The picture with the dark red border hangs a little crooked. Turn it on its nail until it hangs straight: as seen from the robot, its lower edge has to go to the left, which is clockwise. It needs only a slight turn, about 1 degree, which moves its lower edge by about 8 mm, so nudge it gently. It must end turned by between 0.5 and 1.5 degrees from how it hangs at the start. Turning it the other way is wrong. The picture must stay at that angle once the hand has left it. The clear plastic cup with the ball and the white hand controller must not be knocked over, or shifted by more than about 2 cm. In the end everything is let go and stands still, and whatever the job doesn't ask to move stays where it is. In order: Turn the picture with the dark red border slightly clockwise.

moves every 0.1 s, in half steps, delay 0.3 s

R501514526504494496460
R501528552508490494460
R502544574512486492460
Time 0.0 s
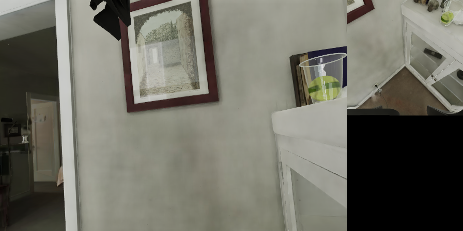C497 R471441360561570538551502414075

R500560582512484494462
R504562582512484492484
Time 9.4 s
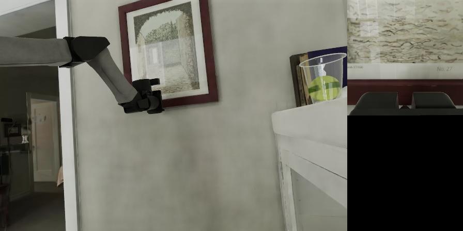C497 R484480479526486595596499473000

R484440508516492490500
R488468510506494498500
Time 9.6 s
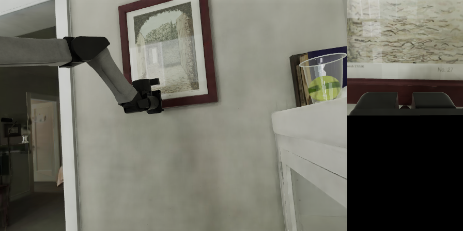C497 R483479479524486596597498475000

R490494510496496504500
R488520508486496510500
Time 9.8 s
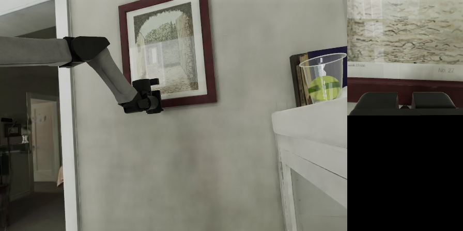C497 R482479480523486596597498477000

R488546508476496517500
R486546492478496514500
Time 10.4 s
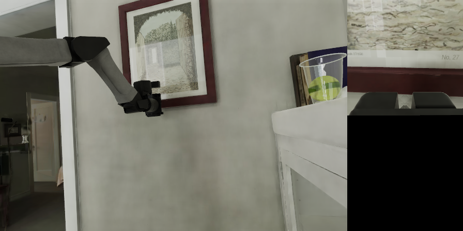C497 R481486479522495598598501478000

R495448474512500494500
R502438480514500494500
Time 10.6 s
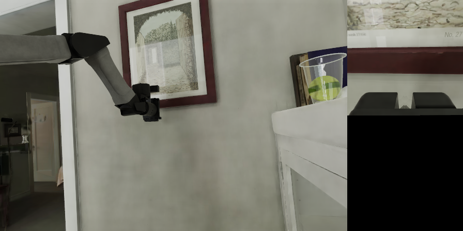C497 R478493474521502598598504479000

R504440480512500494500
R499454476508500496500
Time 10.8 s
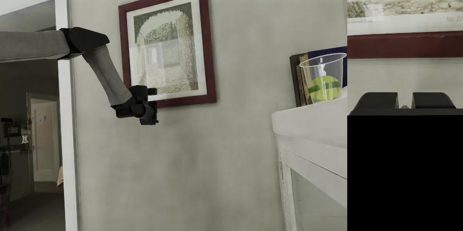C497 R475496470520504598598505480000

R498462478508500498500
R498468482506500498500
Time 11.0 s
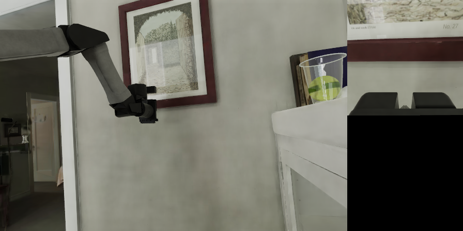C497 R475493469520502598598504480000

R498470484
R498468484
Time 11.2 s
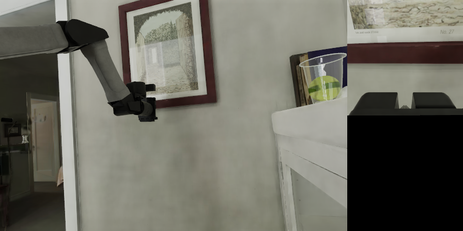C497 R475491467520501598598503480000

R500466482506500498500
R502464488506502498500
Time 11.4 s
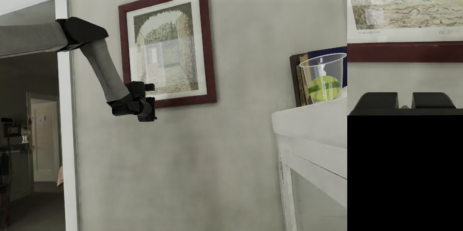C497 R474492465520501598598503480000

R504466494506502498500
R506468498506502498500
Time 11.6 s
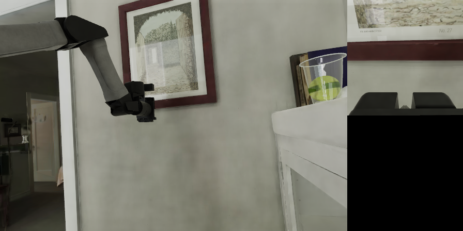C497 R474492464520501598598503480000

R506470498
R506472498
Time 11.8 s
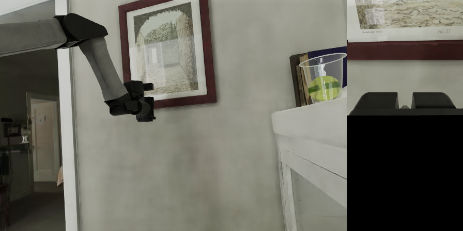C497 R474491463520501598598503480000

R504474498
R506476500
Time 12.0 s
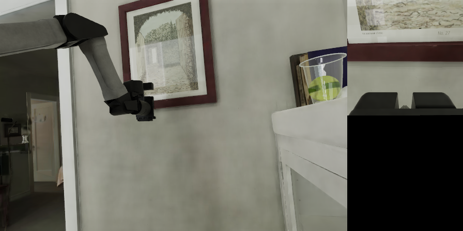C497 R474491463520500598598503480000

R504482500
R502492500
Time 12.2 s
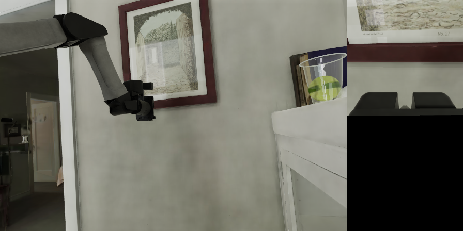C497 R474490463520499598598503480000

hold
R500506500
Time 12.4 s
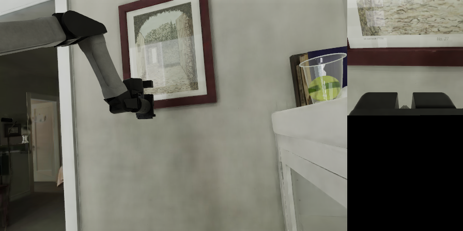C497 R474488463520498598598503480000

R500506500
R500508500
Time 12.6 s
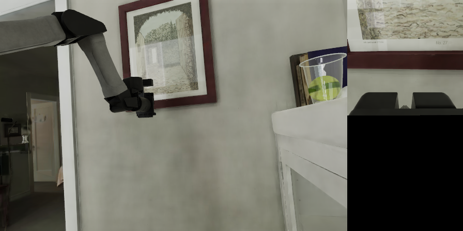C497 R474487463520497598598503480000

R500506500
R500506500
R500506500
R500506500
R500506500
R500506500
R500506500
R500506500
R500506500
R500506500
R500506500
R500504500
R500504500
R500504500498500500540
R500504500500498500540
R500504500500498500540
R500502500500500500540
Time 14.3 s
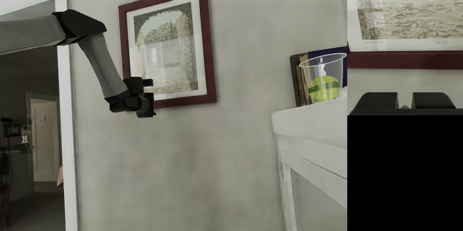C497 R474487463521497598598503479004

R500502500500500500526
R500502500500500500515
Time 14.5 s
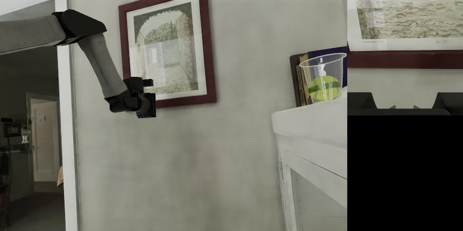C497 R474487463521498598598503479039

hold
hold
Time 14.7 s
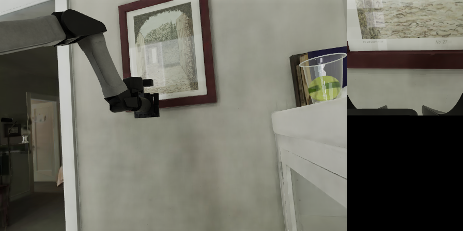C497 R474487463521498598598503479067

hold
hold
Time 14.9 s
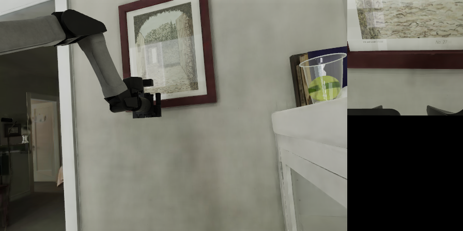C497 R474487463521498598598503479074

hold
hold
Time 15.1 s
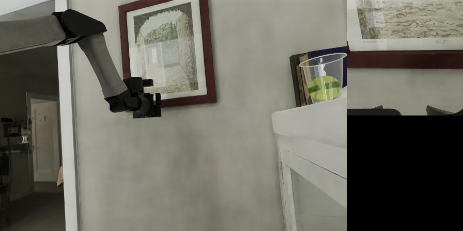C497 R474487463521498598598503479074

hold
hold
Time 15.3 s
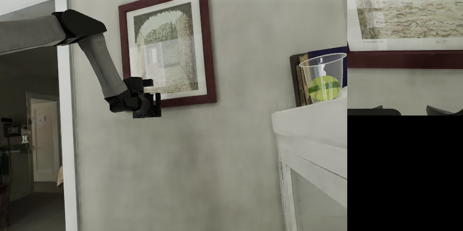C497 R474487463521498598598503479074

hold
hold
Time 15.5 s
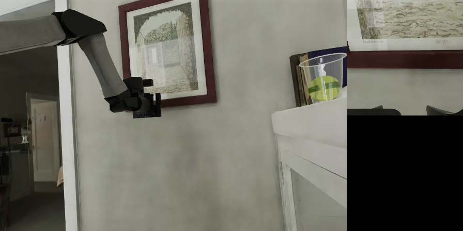C497 R474487463521498598598503479074

hold
hold
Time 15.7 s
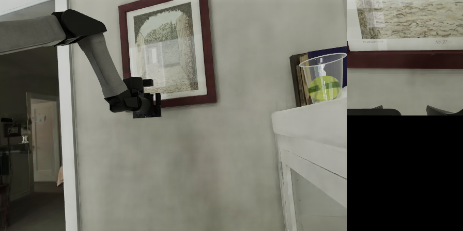C497 R474487463521498598598503479074

hold
hold
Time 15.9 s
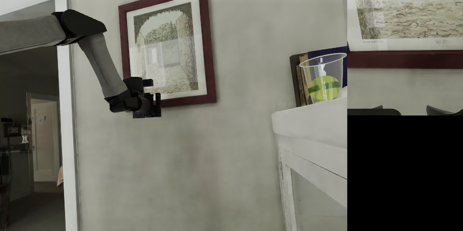C497 R474487463521498598598503479074

done
